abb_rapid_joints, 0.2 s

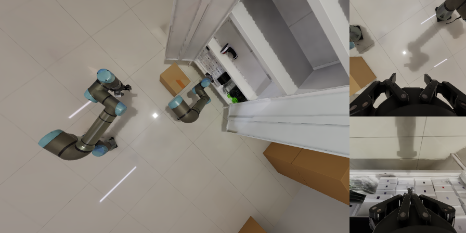R joints 18 -104 137 -174 -89 -1, 280 -906 275, 25 -72 -65, 94 34 0, 0. L joints 29 -74 61 -78 -90 -47, 405 7 398, 0 0 -100, 24 97 0, 88. Camera 100 -156 1301, -8 -17 -98, -38 -90 19
T_ROB_R: MoveAbsJ [17.5,-103.5,137.0,-174.0,-88.9,-1.0], vmax, fine, tool0;
T_ROB_R: g_MoveTo 0.0;
T_ROB_L: MoveAbsJ [28.6,-73.6,61.4,-78.4,-90.4,-47.0], vmax, fine, tool0;
T_ROB_L: g_MoveTo 87.5;

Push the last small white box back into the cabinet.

T_ROB_R: MoveAbsJ [13.8,-104.1,139.7,-177.8,-85.6,-3.0], vmax, fine, tool0;
T_ROB_R: g_MoveTo 0.2;
